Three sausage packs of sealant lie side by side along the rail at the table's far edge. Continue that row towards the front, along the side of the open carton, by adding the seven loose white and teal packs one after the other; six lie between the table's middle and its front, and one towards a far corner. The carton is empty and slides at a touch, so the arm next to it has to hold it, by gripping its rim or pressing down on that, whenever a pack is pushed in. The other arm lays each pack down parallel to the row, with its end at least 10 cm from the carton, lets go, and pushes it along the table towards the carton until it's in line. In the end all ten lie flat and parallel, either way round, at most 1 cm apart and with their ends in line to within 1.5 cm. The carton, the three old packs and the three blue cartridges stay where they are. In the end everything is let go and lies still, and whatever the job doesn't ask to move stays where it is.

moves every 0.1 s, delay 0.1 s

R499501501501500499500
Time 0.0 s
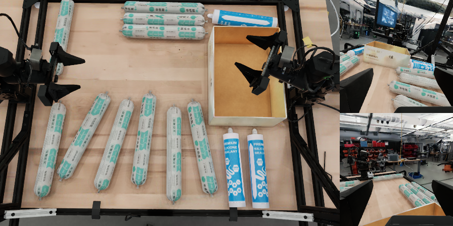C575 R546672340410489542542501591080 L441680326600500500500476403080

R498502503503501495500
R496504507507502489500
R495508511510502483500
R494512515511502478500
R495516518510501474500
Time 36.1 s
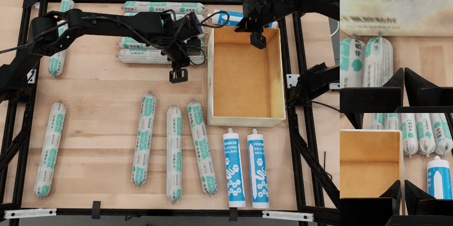C575 R552705374437578503504499600003 L516715348546589497497498400004

L500491501500500500540
L500496500500500500535
L500500500500500500522
L500500500500500500510
hold
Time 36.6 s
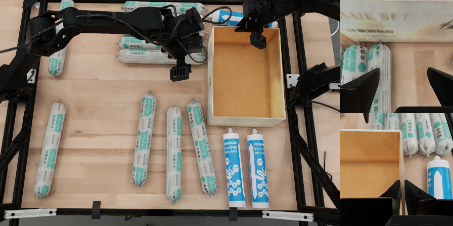C575 R552705374437578503504499600003 L516711348546589497497498400062

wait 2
L500499498500501500500
L497501492501506501500
L494502483503511503500
L491504473505518505500
L488504467506523505500
L485503462506527505500
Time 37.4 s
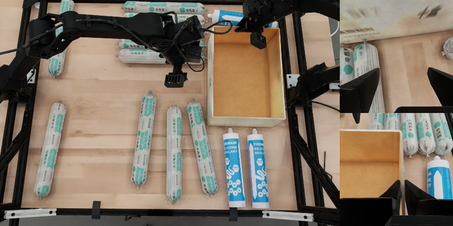C575 R552705374437578503504499600003 L514712340541591493479502402063

L481504458506530506500
L478504456506533507500
L475504455505536506500
L473503455505537505500
L471502456504537505500
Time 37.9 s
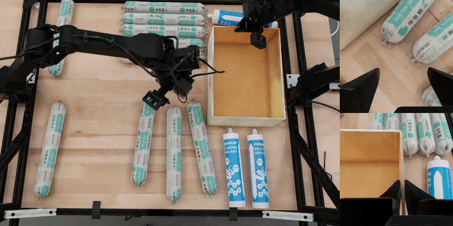C575 R552705374437578503504499600003 L503714319524595482430505429063

L469502459503536505500
L469500462502535504500
L470500466501533504500
L472499470501530504500
L475498475500526503500
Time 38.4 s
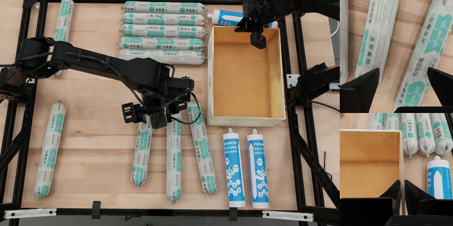C575 R552705374437578503504499600003 L488714300503597476402499482063

L479498481499521502500
L485498487499515501500
L491499492500509501500
L497498497500504500500
L500499499
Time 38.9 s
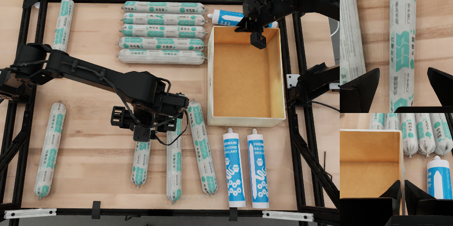C575 R552705374437578503504499600003 L480714292494597475401496510063

hold
hold
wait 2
L499509503
L499519507
L499530506
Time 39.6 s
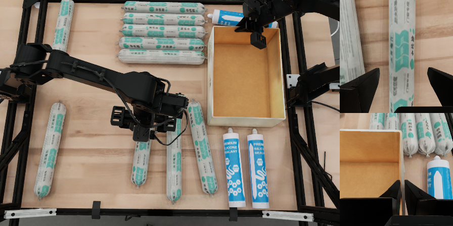C575 R552705374437578503504499600003 L480716293494597475401496510063

L500534503
L500527500
L500513500500501500460
L500504500500501500460
L500501500500500500460
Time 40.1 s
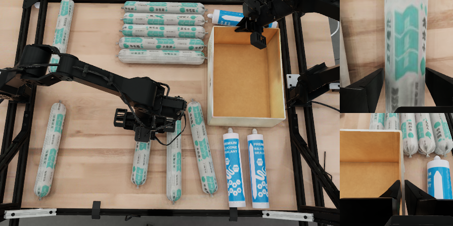C575 R552705374437578503504499600003 L480727294494597475401496511047

L500501500500500500460
L499488500500500500460
L500476500500500500461
L501468499500500500461
L502465499
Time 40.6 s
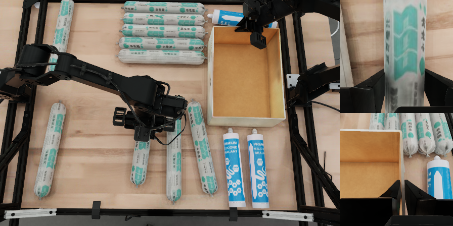C575 R552705374437578503504499600003 L479722294492597476401495511040

L501478499
L501490499
L501498499
L501498499
L501498499
L501497500
L500498499
hold
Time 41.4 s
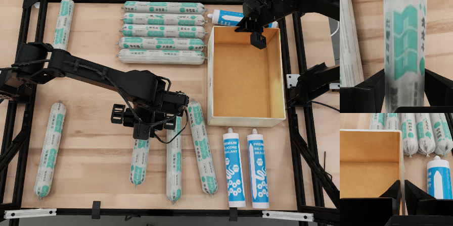C575 R552705374437578503504499600003 L480715294493597476401495511040

hold
hold
L500499503500498500490
L500498509500493500490
L498498517501487500490
L496496525502480500490
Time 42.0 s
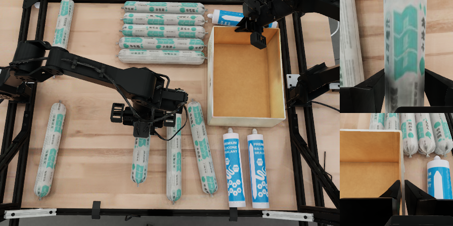C575 R552705374437578503504499600003 L480715296494597475400495505040

L494495533502474500490
L492495538502470501490
L488496541502466501490
L485496544502463500490
L481498543502462500490
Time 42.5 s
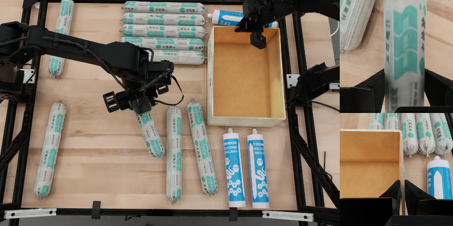C575 R552705374437578503504499600003 L475712314505598480410496457040

L478499543501460500490
L476500542500460499490
L474502538500461499490
L474503534500464499490
L475503530499467498490
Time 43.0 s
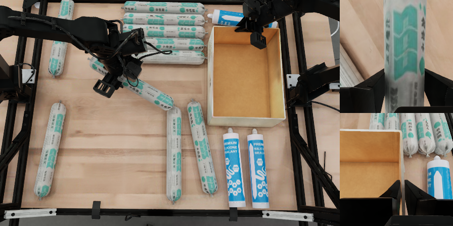C575 R552705374437578503504499600003 L464712334516598490456498410040

L477504524499472498490
L480504520499476498490
L486503514500482498490
L491502508500489499490
L497500503500496500490
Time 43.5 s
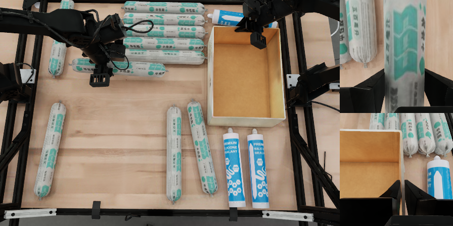C575 R552705374437578503504499600003 L454713343522598498497498400040

hold
hold
hold
hold
L502514506
L503529511
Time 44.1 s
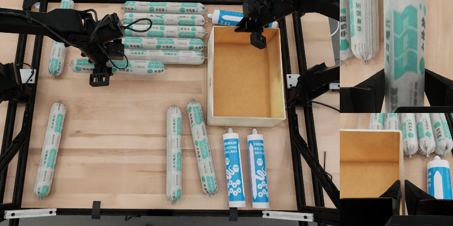C575 R552705374437578503504499600003 L454714344522598498499498400040

L502536513
L501525508
L500514503
L500510500
L500507500500500500520
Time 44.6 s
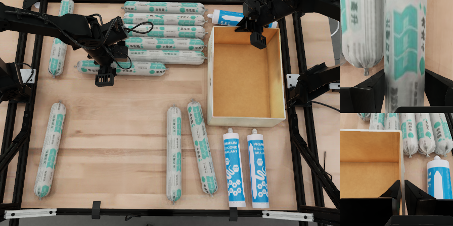C575 R552705374437578503504499600003 L455725348522597498499498400040

L500503500500500500520
L498501499500500500518
L498502499
L498502499
L498502499
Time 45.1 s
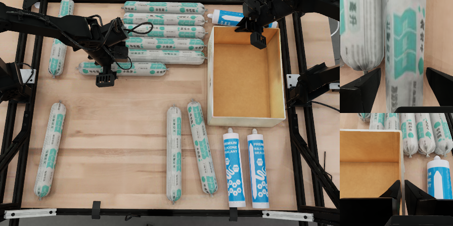C575 R552705374437578503504499600003 L455726348524597498499499400059

hold
L499478500
L499454500
L500464500
L499488500
hold
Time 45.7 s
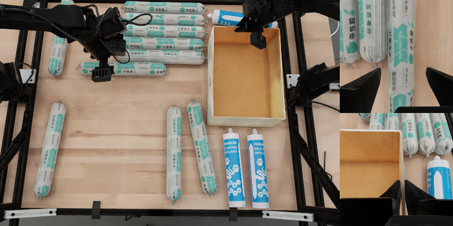C575 R552705374437578503504499600003 L455714348523597498499498400059

hold
hold
L489503502500499504500
L461509506502499514500
L429512509502500526500
L412509508501501532500
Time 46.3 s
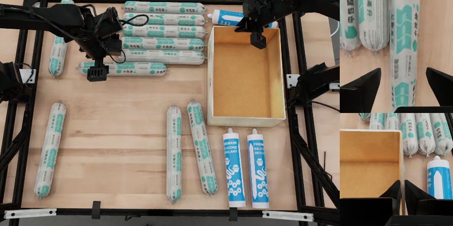C575 R552705374437578503504499600003 L445716349512599499500499400059

L416503503500501530500
L443499500499502520500
L476498499499501509500
L495499499
hold
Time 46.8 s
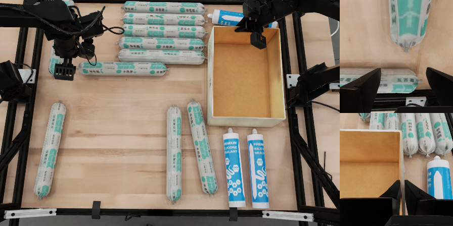C575 R552705374437578503504499600003 L417717350476597499497498400059

hold
hold
L500505501500500499460
L500510500500500500460
L499513500500500500460
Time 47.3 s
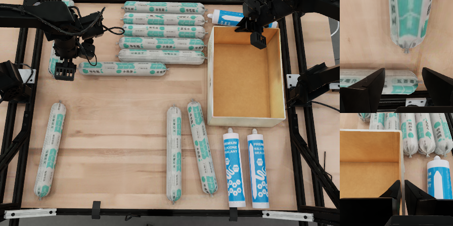C575 R552705374437578503504499600003 L417718350477597499498498400038

L499512500500500500472
L500512500500500500486
L500512500
L500512500
L500512500
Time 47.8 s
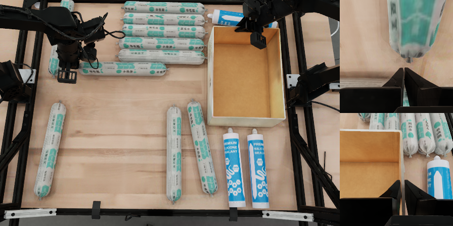C575 R552705374437578503504499600003 L417724350477597499498498400000

L503509500
L507506500
L511502500
L512501500
L519500500
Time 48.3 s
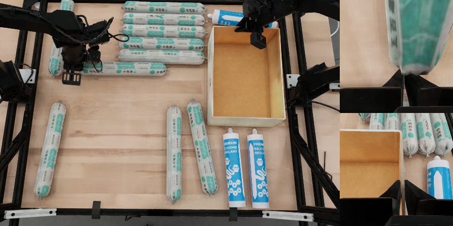C575 R552705374437578503504499600003 L420727350476597499498498400000

L525499500
L528499500
L527500499
L528500500
L528499500
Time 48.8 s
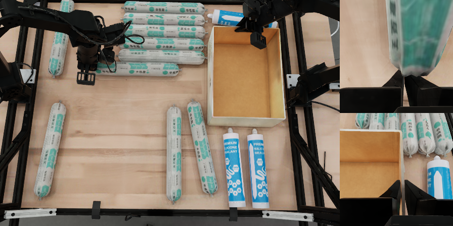C575 R552705374437578503504499600003 L431727350476597499498498400000

L527499500
L526499499
L525500499
L524500500
L524500500
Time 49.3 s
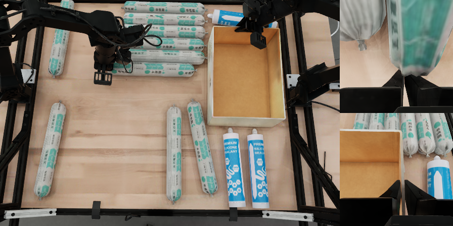C575 R552705374437578503504499600003 L444727350476597499498498400000

L524499500
L517499500
L510500500
L502495500500500492530
L496489500500500484530
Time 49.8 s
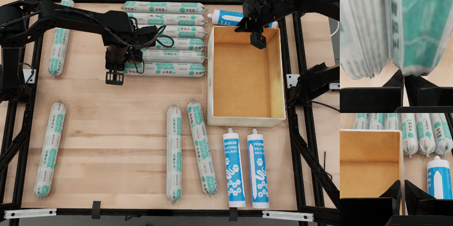C575 R552705374437578503504499600003 L452727350477597499498498400003

L496471500499500480540
L497458500499500480538
L499470501500500488528
L499491500500500496512
hold
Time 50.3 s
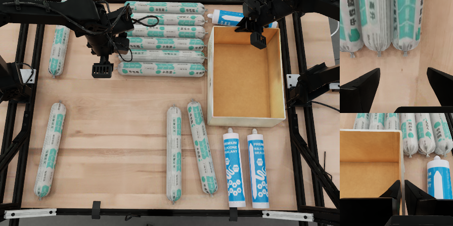C575 R552705374437578503504499600003 L451714350504600498498498400062

hold
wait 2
L503499499500502500500
L512498495499506499500
L523496489498513498500
L533494482498519496500
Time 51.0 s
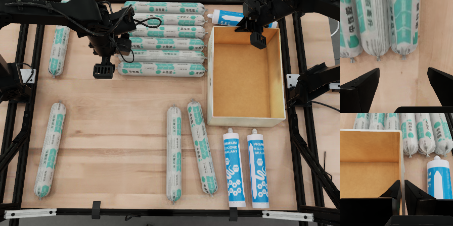C575 R552705374437578503504499600003 L454714349505600497492497400063

L542493474497524495500
L547493466496528494500
L550493459496532494500
L551494452495535493500
L550495445495536492500
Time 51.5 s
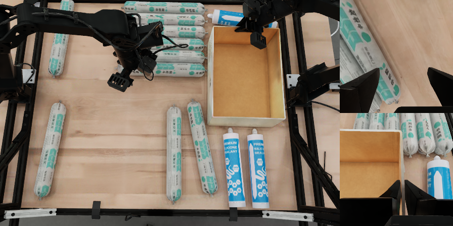C575 R552705374437578503504499600003 L476711334511599487448494415063

L546497438495537491500
L539499435495537491500
L533500434495535490500
L526501435495533491500
L519502439496530491500
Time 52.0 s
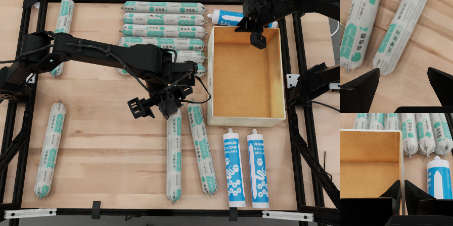C575 R552705374437578503504499600003 L497711303512594470408500462063

L513502445496527492500
L508502454496522493500
L504502466497516496500
L502502480498509498500
L501501492499503499500
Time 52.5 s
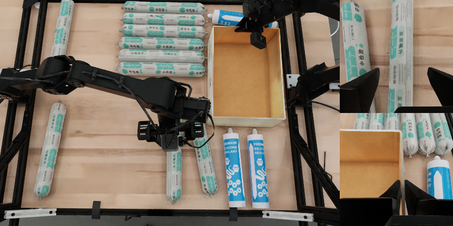C575 R552705374437578503504499600003 L502712280509591459400509499063

hold
hold
hold
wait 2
L500511500500501500500
L502521500
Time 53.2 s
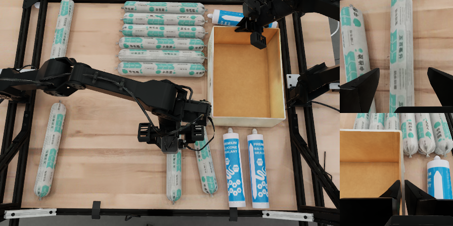C575 R552705374437578503504499600003 L502712279509590458400510500063

L503532500
L504536500
L503528500
L502513500500501500460
L501504499500501500460
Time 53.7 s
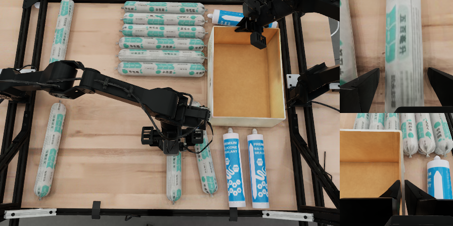C575 R552705374437578503504499600003 L503726279508591458400510501057

L500501500500501500460
L500500500500500500460
L500488500500500500460
L499475500500500500460
L501466500
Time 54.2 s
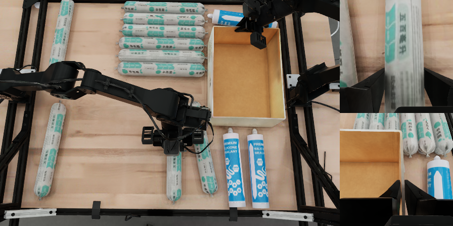C575 R552705374437578503504499600003 L503725280507591459400508501044

L501463499
L502475499
L501490499
L501497499
L501497499
